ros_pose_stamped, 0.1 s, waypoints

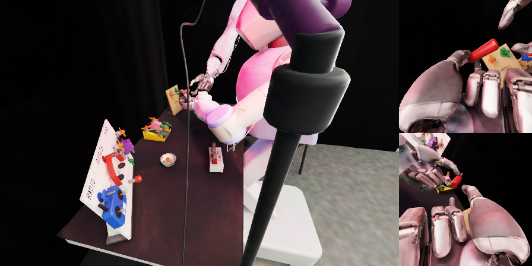R 437 -223 224, 56 82 -9, 17 -1 99, 35, tips -53 -66 200, -49 -109 200, -28 -75 101, -8 -76 93, 11 -84 84. L 493 -162 221, 52 -69 51, 23 -46 -86, 19, tips -45 81 193, -45 109 192, -28 79 96, -7 80 91, 13 87 82. Camera 236 816 597, 12 -82 -55, -99 -15 0
right_pose: {position: {x: 0.4371, y: -0.2227, z: 0.2244}, orientation: {x: 0.267, y: 0.689, z: 0.657, w: 0.152}}
right_gripper: {position: 0.0345}
right_thumb: {thumb_x: -0.0533, thumb_y: -0.0665, thumb_z: 0.1998}
right_index: {index_x: -0.0489, index_y: -0.1095, index_z: 0.2000}
right_middle: {middle_x: -0.0282, middle_y: -0.0745, middle_z: 0.1008}
right_ring: {ring_x: -0.0084, ring_y: -0.0760, ring_z: 0.0929}
right_little: {little_x: 0.0113, little_y: -0.0839, little_z: 0.0837}
left_pose: {position: {x: 0.4930, y: -0.1617, z: 0.2208}, orientation: {x: -0.181, y: 0.461, z: -0.836, w: 0.236}}
left_gripper: {position: 0.0190}
left_thumb: {thumb_x: -0.0455, thumb_y: 0.0814, thumb_z: 0.1930}
left_index: {index_x: -0.0447, index_y: 0.1088, index_z: 0.1924}
left_middle: {middle_x: -0.0277, middle_y: 0.0788, middle_z: 0.0963}
left_ring: {ring_x: -0.0068, ring_y: 0.0802, ring_z: 0.0907}
left_little: {little_x: 0.0125, little_y: 0.0866, little_z: 0.0822}

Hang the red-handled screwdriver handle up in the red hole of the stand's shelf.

right_pose: {position: {x: 0.4382, y: -0.2164, z: 0.2244}, orientation: {x: 0.297, y: 0.666, z: 0.667, w: 0.153}}
right_gripper: {position: 0.0369}
right_thumb: {thumb_x: -0.0528, thumb_y: -0.0675, thumb_z: 0.1996}
right_index: {index_x: -0.0488, index_y: -0.1093, index_z: 0.1999}
right_middle: {middle_x: -0.0281, middle_y: -0.0745, middle_z: 0.1009}
left_pose: {position: {x: 0.4930, y: -0.1617, z: 0.2208}, orientation: {x: -0.182, y: 0.460, z: -0.836, w: 0.237}}
left_gripper: {position: 0.0095}
left_thumb: {thumb_x: -0.0455, thumb_y: 0.0812, thumb_z: 0.1931}
left_index: {index_x: -0.0448, index_y: 0.1089, index_z: 0.1924}
